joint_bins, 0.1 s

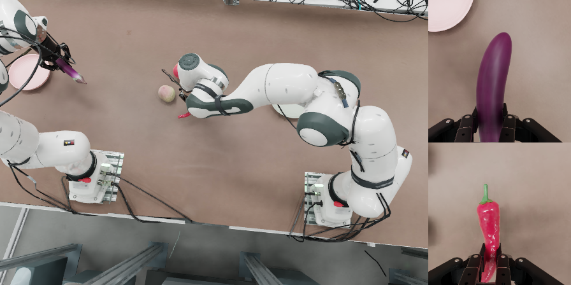R joints 56 41 9 -89 -8 131 87, 314 107 64, 0 1 -100, -34 -94 -1, 17. L joints 13 -2 11 -141 -5 130 -27, 408 682 149, -8 -10 -99, 79 -61 -1, 34. Camera -141 -15 1136, 26 2 -96, 9 -100 1

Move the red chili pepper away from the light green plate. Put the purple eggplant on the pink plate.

130 131 128 132 128 126 128 1 131 132 131 132 128 127 134 0
